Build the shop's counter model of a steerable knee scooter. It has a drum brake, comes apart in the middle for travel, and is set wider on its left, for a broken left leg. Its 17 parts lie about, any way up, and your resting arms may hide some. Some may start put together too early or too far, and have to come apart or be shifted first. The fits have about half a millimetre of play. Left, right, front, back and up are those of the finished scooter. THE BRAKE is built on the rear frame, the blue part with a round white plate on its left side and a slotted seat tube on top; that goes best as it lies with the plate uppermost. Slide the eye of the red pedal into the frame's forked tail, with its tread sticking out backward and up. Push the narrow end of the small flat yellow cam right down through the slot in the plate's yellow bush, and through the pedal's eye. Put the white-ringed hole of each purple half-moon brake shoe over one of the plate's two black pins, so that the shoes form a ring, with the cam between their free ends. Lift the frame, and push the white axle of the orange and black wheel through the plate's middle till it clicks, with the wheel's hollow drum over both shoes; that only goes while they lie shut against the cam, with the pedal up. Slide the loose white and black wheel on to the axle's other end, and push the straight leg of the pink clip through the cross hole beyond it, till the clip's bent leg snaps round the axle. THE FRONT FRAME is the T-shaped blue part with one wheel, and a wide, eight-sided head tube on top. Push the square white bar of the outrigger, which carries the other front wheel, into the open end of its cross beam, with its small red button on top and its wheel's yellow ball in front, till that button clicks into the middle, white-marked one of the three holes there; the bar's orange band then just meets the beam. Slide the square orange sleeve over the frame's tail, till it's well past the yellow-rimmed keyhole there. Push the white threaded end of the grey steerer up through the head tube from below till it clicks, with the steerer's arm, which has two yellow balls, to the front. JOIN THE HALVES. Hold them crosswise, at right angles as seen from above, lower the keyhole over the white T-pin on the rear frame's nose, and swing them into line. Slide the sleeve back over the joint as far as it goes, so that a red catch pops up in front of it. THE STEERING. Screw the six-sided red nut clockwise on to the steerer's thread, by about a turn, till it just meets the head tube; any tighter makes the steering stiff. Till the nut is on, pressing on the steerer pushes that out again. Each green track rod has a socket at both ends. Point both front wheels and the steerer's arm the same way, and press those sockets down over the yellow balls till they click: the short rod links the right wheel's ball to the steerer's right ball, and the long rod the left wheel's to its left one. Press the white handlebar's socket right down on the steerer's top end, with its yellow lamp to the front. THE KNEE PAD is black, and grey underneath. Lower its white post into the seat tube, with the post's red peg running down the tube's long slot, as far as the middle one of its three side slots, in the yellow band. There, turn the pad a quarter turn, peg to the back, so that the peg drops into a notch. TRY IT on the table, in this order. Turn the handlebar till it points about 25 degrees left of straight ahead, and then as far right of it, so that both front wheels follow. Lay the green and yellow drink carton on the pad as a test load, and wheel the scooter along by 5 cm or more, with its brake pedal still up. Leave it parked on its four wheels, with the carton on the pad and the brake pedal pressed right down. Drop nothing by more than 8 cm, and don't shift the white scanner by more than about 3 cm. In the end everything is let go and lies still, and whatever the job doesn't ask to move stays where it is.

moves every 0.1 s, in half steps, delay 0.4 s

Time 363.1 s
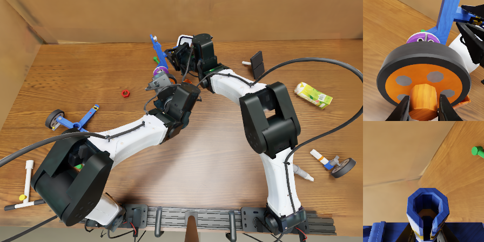C567 R479646383425529560521596480020 L480652349476546585588474539023

hold
hold
L500504504
L498506508500502498490
L499508514
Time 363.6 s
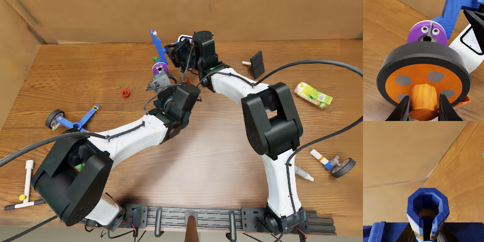C567 R479642384426526562519596482020 L480652349476546585588474539023

L501510516
L505512512498504498490
L507512512
L509514512
L508514510
R498504500 L508514508
R500506500 L508514508
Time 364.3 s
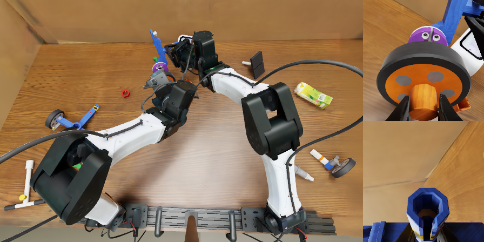C567 R479642384426526562519596482020 L479651351477546586588472538023

R500506500 L508514508
R500506500 L508514508
R498506498 L506510506
R500506500 L506500506
R500506500 L506492506
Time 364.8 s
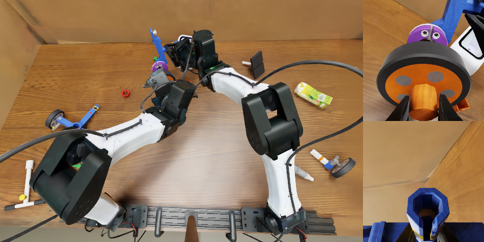C567 R479641384426526562519597482020 L479652351478546586588472538023

R500506500 L504492506
R500506500 L504494504
R500506500 L502496502
R500506500
R500506500
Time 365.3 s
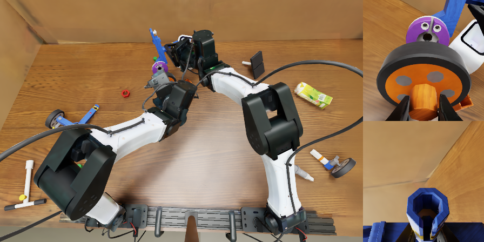C567 R479641384426526562519597482020 L480654351478547586589473538023

R500506500
R500504500
R500504500
R500504500
R500504500
R500504500
R500504500
R500504500
R500504500
R500504500
R500504500
hold
L500500496
L500500490
R500504500 L497498488500498502490
R500504500 L495498486
L494496494
R500504500 L496492502502500500490
L496494502
L498494504
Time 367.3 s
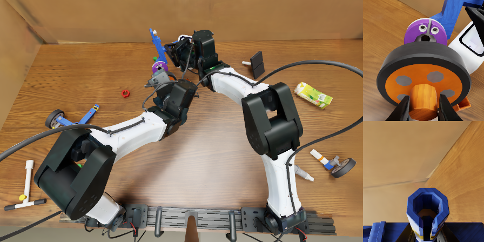C567 R479641384426526562519597482020 L480654352478547585589473538023

L500494504
L500494504
L500494504
L500494504
L500494504
L500496502
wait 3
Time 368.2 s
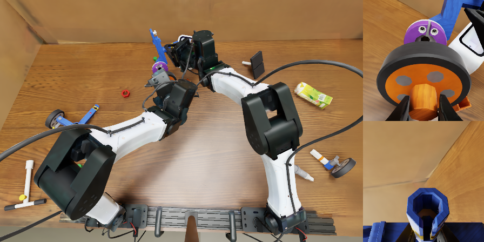C567 R479641384426526562519597482020 L480653352478547586589473537023

L498498502
L498498504
L498500506
L498500508
L498502508
L498506508
L500508508
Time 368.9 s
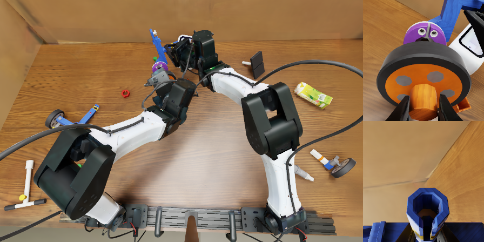C567 R479641384426526562519597482020 L479653352478547586589473537023

L498510508
L498510508
L496510508
R496500496 L496508508
R496498496 L496508506
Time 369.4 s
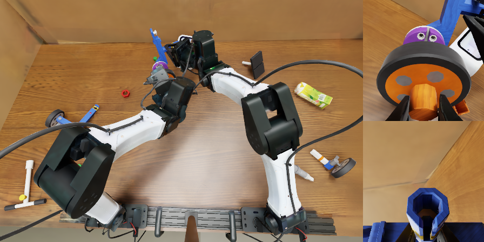C567 R479642385427526563519597482020 L479652354479546586589472537023

R496498496 L496506506
R496498496 L496508506
R496498494 L496506506
R496496494 L494506504
R494494494 L494504504
R494494492 L494504502
R494494492 L492504502
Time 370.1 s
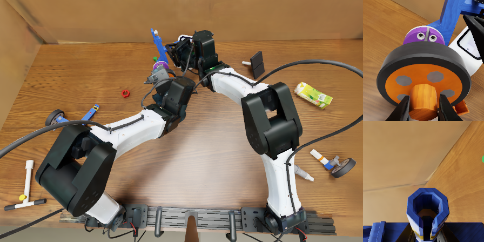C567 R480642385428527564519596482020 L480653354479546586589472536023

R494494492 L486502491500496502490
R494494492 L477502481498494504490
R494496492 L479500475498494504490
R494494494 L480498469500494504490
R494496494 L484496463500494504490
R496496496 L488496459500494504490
R500496500 L490494456500494502490
R502496504 L492496460
R506496508502506498490 L497494470
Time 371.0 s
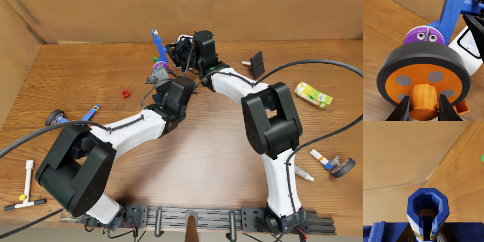C567 R479642384426526562519596482020 L479653354479547586589473536023

R508498510502508498490 L507492478502500500490
R510498510502508498490 L513492481
R508498510502508498490 L517492483502504498490
R508498508502506498490 L517492483
R506498506 L515492483
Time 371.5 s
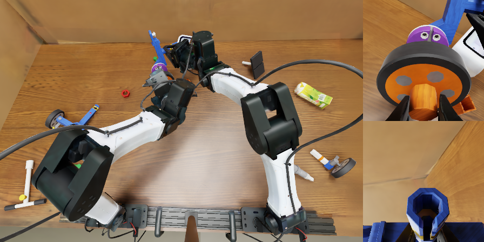C567 R478642383424526560519597482020 L478653352476547585588474539023

R504496504 L515492483
R502496502 L515492483
R502496500 L515492483
L515492483
L509492486
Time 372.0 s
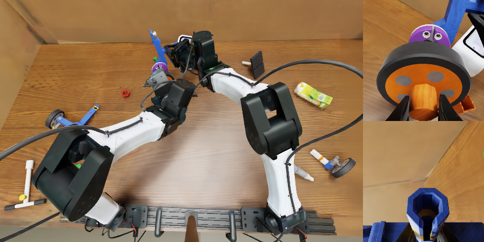C567 R479642384426526562519596482020 L478653351477547585588474539023

L502494490
L496496492
L494500492
L496504494
L498504496
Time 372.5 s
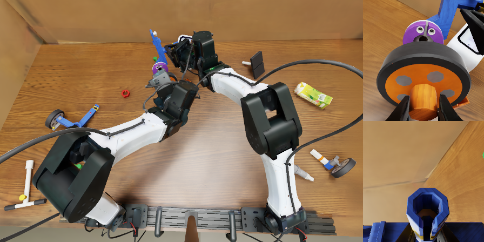C567 R479642384426526562519596482020 L481652350479547586589473537023

hold
hold
hold
L498504498
L496508498500498500490
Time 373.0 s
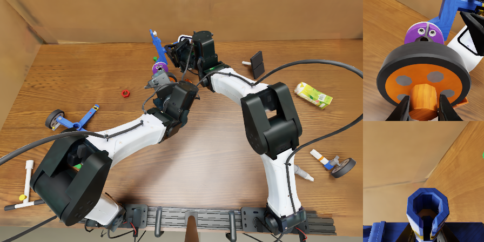C567 R479642384426526562519596482020 L480652350478546586589473537023

L496510502
L498508510
L501506516
L501508520500502498490
L501510520
L503512518
L501514516
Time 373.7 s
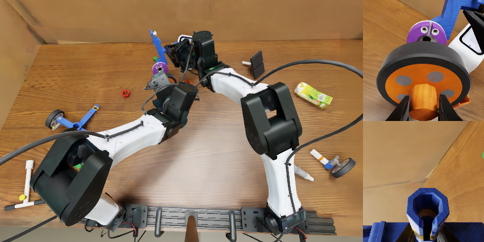C567 R479642384426526562519596482020 L480652349478546586589473538023

L501514516
L503514516
L503514516
L505512514
L506502510
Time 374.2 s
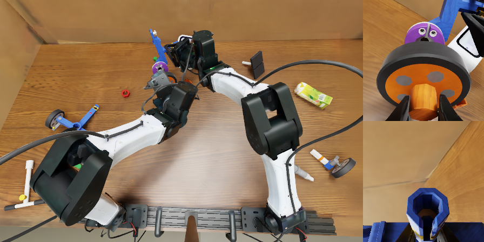C567 R479642384426526562519597482020 L480652350479545587588471537023

L506494508
L502494506
L500496504
hold
hold
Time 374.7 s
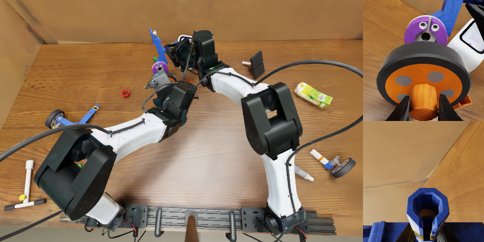C567 R479642384426526562519597482020 L480654351479547586589472536023

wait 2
L498502494
L495500488500498502490
L493500486
L493500484500496502490
L492500490
L492498498
L494498498
L496496500
L496496502502498502490
L496498502
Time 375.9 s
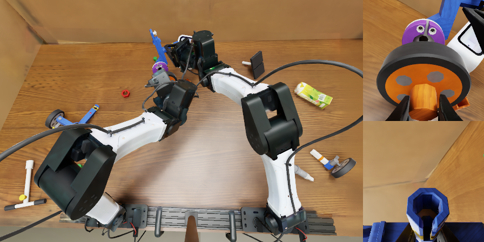C567 R479642384426526562519596482020 L480654352479547586589472537023

L494500500
L494500500
L494498500
L496498500
L496500498
L496500500
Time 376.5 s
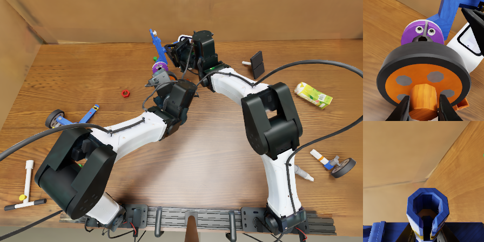C567 R479642384426526562519596482020 L480653352479546586589472536023

hold
hold
hold
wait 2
L498500500
L498502502
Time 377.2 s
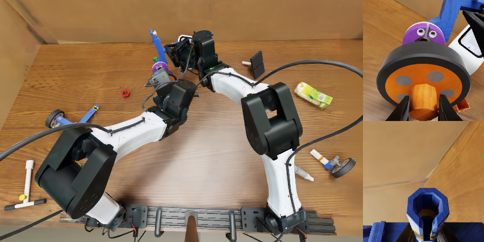C567 R479642384426526562519596482020 L480653352478546586589472537023

L498502504
L498504506
L498502506
L498502508
L500500508
L498500510
L498500510
L499500512
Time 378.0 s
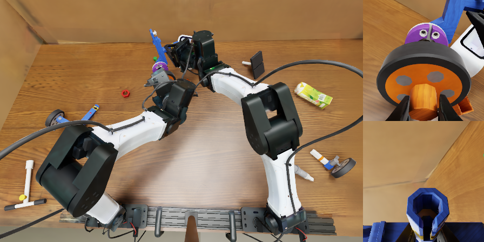C567 R479642384426526562519596482020 L479654353477546586589473538023

L498500508
L498500506
L498500504
L498500504
L498498504
